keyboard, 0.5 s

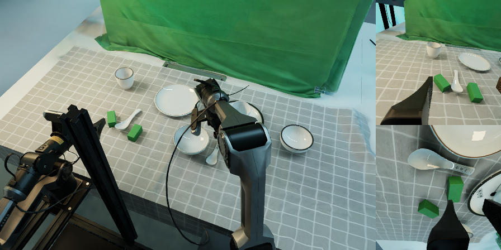R 131 787 590, 34 94 2, 6 -4 100, 48. L -319 724 601, 37 25 89, 93 -12 -35, 99. Camera 875, 0 78 62, 100 0 0

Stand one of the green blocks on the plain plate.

R> d9 f44 s6 k2
